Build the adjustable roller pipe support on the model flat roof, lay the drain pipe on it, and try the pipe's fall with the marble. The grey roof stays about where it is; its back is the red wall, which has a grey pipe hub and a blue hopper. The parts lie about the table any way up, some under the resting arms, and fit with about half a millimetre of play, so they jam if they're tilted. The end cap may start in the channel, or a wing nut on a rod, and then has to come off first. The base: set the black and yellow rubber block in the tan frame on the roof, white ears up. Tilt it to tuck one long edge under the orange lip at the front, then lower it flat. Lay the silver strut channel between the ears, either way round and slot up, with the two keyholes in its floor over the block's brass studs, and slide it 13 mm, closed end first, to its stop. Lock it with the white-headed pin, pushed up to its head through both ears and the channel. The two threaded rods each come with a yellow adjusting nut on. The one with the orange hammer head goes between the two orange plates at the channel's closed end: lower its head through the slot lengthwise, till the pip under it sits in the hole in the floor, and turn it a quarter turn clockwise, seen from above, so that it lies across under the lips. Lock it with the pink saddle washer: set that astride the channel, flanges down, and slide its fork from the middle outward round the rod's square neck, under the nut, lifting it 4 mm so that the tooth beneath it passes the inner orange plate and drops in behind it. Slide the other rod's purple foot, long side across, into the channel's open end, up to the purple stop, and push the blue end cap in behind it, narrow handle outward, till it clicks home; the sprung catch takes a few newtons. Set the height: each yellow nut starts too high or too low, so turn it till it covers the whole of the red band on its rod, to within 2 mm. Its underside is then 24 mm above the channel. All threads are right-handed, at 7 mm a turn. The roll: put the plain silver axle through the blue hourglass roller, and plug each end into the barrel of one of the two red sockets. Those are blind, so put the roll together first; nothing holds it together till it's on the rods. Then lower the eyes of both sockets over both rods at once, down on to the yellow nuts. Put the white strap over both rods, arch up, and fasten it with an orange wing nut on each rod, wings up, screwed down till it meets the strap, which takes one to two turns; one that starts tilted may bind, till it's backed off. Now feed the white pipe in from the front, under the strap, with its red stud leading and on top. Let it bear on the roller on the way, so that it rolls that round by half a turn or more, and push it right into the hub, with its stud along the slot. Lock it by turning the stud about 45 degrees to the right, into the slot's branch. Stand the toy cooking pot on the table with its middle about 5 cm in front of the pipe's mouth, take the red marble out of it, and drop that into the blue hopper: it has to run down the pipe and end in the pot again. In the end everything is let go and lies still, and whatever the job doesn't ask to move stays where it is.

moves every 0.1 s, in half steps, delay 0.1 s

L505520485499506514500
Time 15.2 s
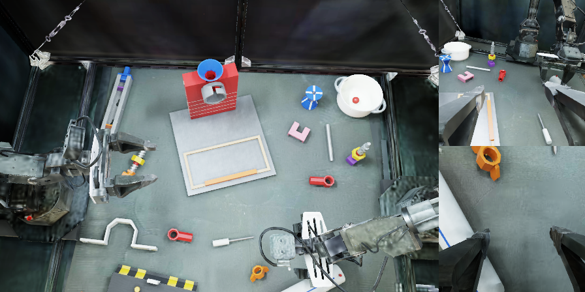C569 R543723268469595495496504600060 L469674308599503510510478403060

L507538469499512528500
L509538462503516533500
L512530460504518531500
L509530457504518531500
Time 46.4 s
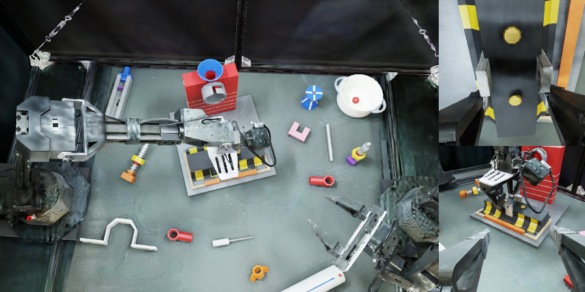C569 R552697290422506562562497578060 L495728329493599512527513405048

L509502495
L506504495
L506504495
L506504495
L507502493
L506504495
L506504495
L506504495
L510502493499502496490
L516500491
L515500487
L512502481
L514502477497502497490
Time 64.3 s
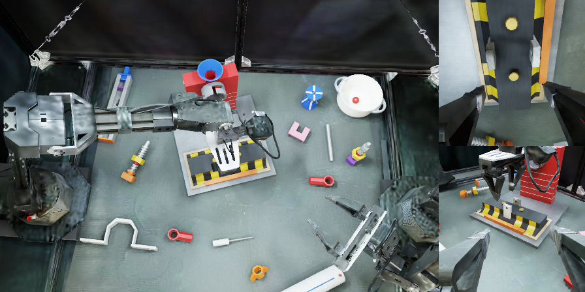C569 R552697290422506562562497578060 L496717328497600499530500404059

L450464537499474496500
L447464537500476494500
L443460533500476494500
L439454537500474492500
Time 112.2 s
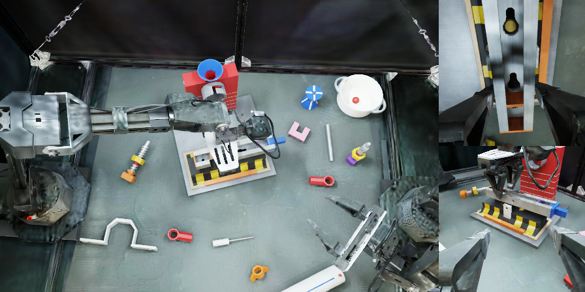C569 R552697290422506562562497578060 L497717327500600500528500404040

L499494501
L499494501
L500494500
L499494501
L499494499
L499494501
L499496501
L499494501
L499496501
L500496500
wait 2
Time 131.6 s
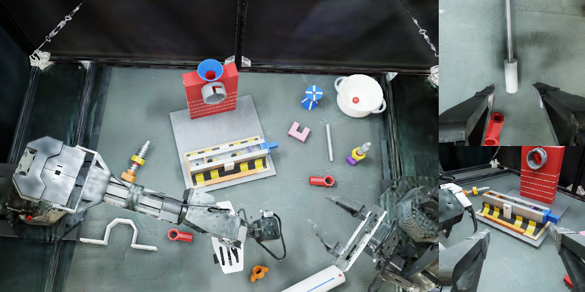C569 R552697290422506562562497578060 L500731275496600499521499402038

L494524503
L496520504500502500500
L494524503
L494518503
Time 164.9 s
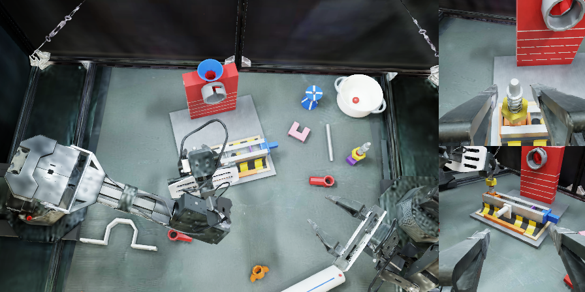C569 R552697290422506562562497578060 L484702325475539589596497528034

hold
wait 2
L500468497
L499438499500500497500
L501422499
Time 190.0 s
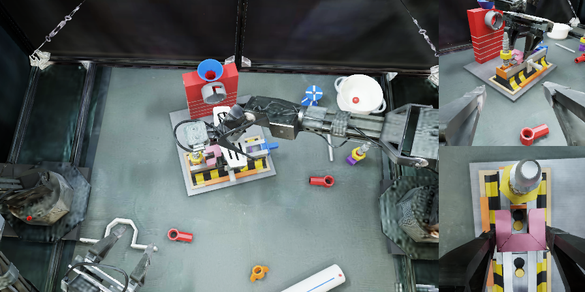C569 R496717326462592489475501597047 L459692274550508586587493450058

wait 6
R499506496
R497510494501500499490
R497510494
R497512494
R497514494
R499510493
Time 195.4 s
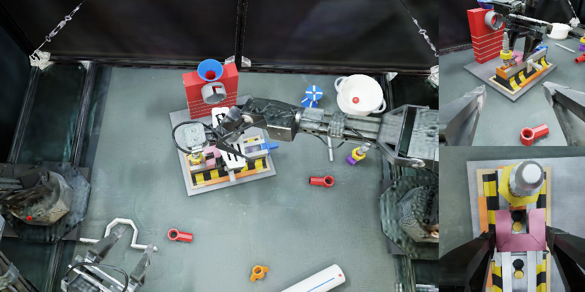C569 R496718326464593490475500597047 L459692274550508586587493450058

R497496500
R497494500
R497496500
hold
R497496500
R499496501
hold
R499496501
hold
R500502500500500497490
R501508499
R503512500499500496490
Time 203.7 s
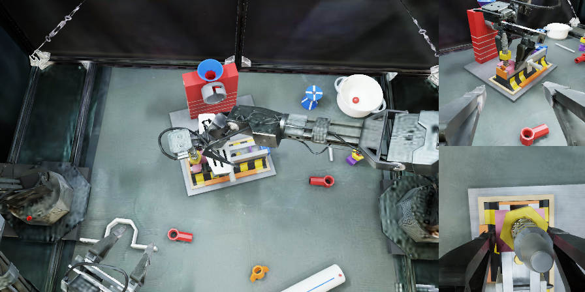C569 R487721324459590489475500597047 L459692274550508586587493450058

R508504503495502510490
R507504502497502506490
R503504500
R500504497500498500490
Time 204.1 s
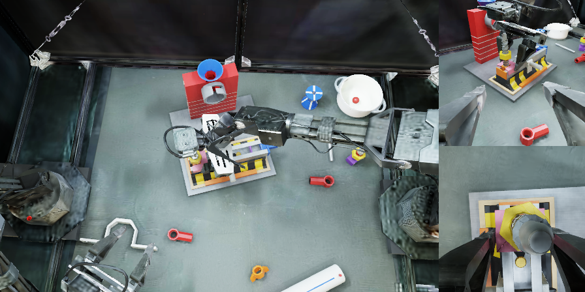C569 R487722324454588488476501597047 L459692274550508586587493450058

R499504499
R500504500
R500506500
R500504500
R500504500
R500504500
R500504500
R500504500
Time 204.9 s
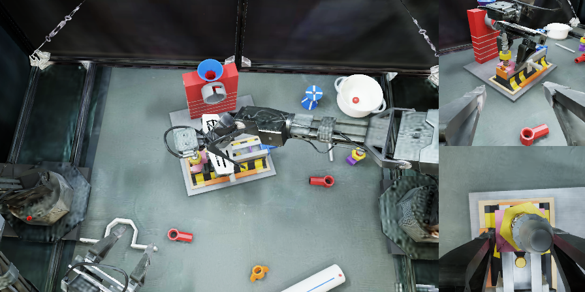C569 R487722324454588488476500597047 L459692274550508586587493450058

R500504500
R500504500499500499514
R500504500499500499513
R501504499499500499511
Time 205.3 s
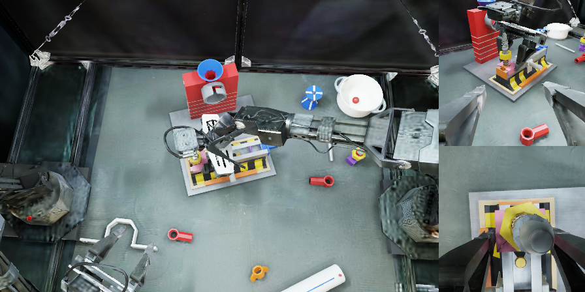C569 R488723324455589487475501597057 L459692274550508586587493450058

R497494500
R496490501
R497492500
R499494501
R525460510
R552432515
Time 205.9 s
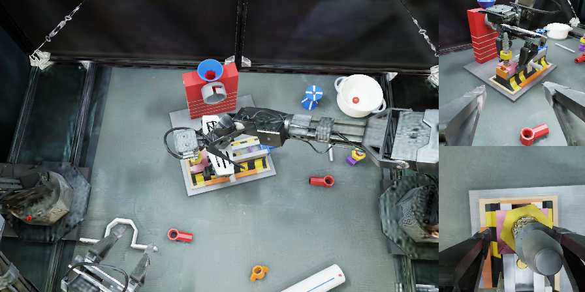C569 R488723323456589487475502597059 L459692274550508586587493450058

R561430526501502504500
R558450534
R566474534498502504493
R578484532497502506493
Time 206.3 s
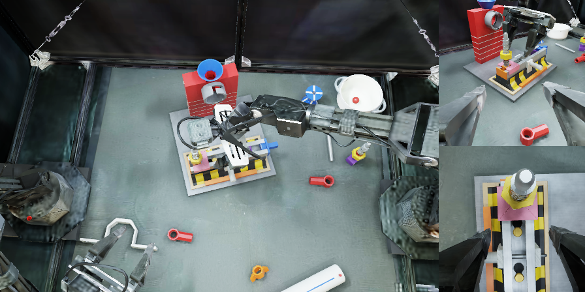C569 R497713327453587487473500596057 L459692274550508586587493450058

R569488529497504506500
R572498529495504507491
R579506525495502507491
R587510524494504505495
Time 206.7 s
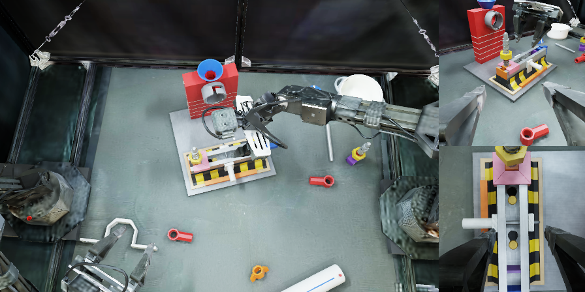C569 R509711331449585485472500596045 L459692274550508586587493450058

R588510523493506507491
R588510520494504508492
R588512517493504507495
R586516514494506505500
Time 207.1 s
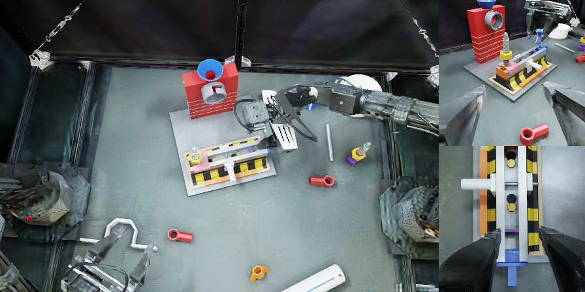C569 R521712335445582484472500596037 L459692274550508586587493450058

R577516508494504505500
R565514503494504505500
R555514501493504504500
R544514498493504501500
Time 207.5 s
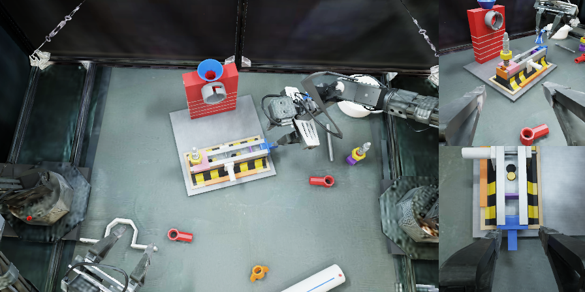C569 R533712337440579484473499596037 L459692274550508586587493450058

R538514498494504500500
R534514496
R531516496494502500500
R529516496
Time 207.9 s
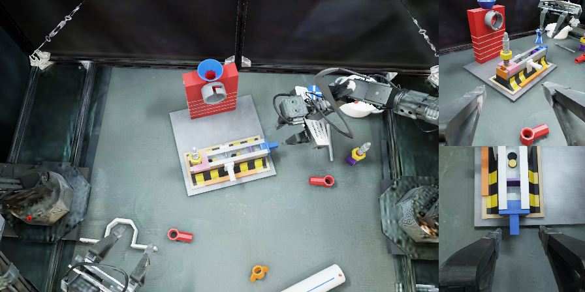C569 R537713337439578484473499596037 L459692274550508586587493450058

R527514497494504500500
R527514497494502500500
R527514497494502500500
R523514495493504498500
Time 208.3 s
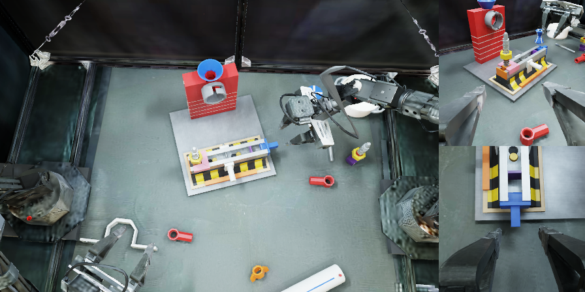C569 R539713338438577484473499596037 L459692274550508586587493450058

R517512495494504497500
R513512494
R513514494
R513514494
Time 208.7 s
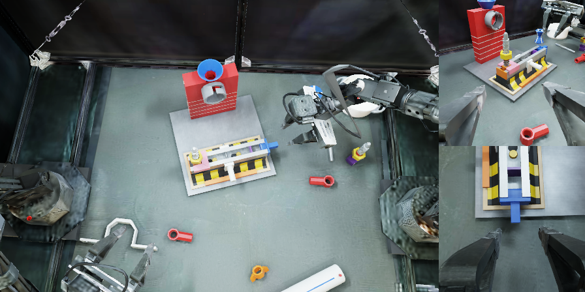C569 R540713338437576484474499596037 L459692274550508586587493450058

R513514494
R510512493
R506508497
R503506497
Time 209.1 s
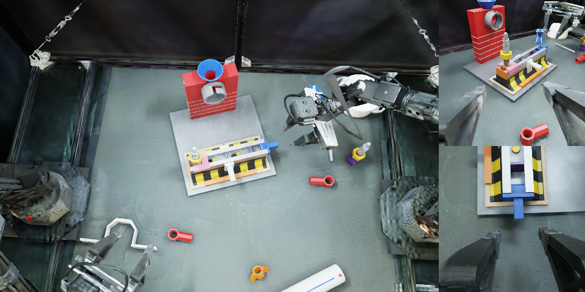C569 R542715337438577483474500597037 L459692274550508586587493450058

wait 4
R489518497
R478532496
R479528492
R475524490503496500500
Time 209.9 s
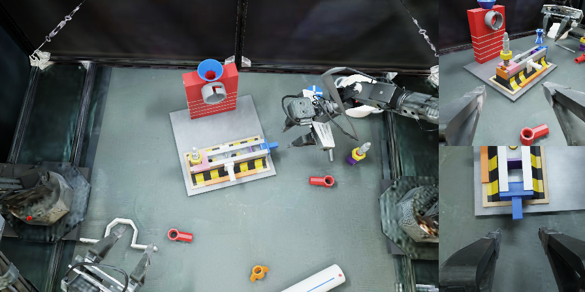C569 R540718338438577484476502597037 L459692274550508586587493450058

R474522492
R472520493
R479510498
R480504499503496503500
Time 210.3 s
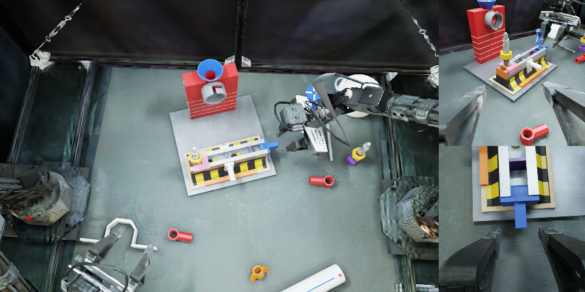C569 R538723336439578483476503597037 L459692274550508586587493450058

R482504498504496504500
R482506495
R483508494
R485508492500496500500
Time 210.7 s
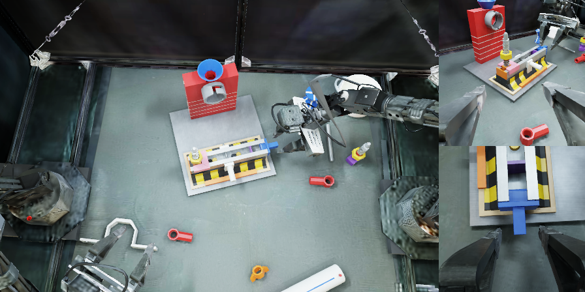C569 R536724336438577483476501597037 L459692274550508586587493450058

R485506495501498501500
R485502498
R486496502
R489496499
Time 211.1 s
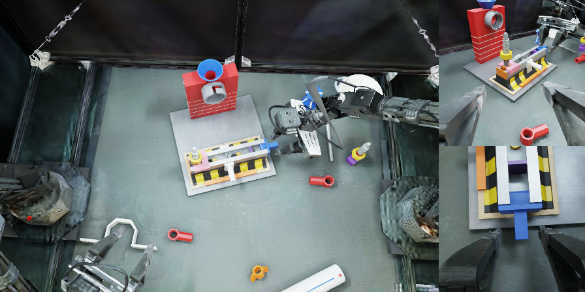C569 R535726336438577483476503597037 L459692274550508586587493450058

R489494499504496502500
R489494499
R489494499
R492496500
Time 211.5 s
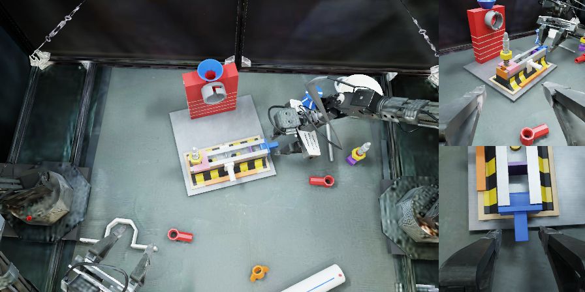C569 R534726336438577483475502597037 L459692274550508586587493450058

R496498501
hold
hold
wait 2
R500498500501500501463
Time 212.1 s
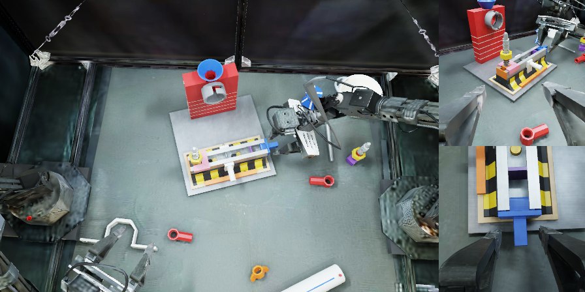C569 R534726336438577483475501597037 L459692274550508586587493450058

R500498500501500501463
R501500499500502500477
R501500499499502501489
R501500499499500501489
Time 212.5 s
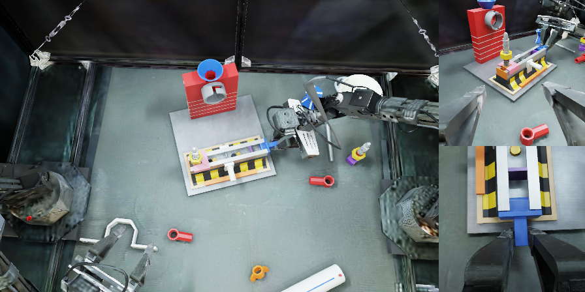C569 R534725336438577484475500597011 L459692274550508586587493450058

R501500499499500501489
hold
hold
hold
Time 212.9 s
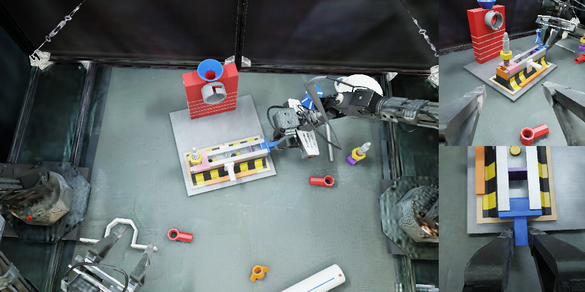C569 R534725336437576483475500597011 L459692274550508586587493450058

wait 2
R501500501499502499490
R504500504
R507500510
R512504511502502496490
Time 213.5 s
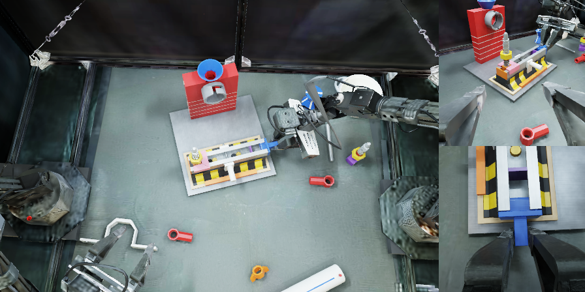C569 R534725336437576483475501597011 L459692274550508586587493450058

R516504512
R522504510500502494490
R528502510
R534502507
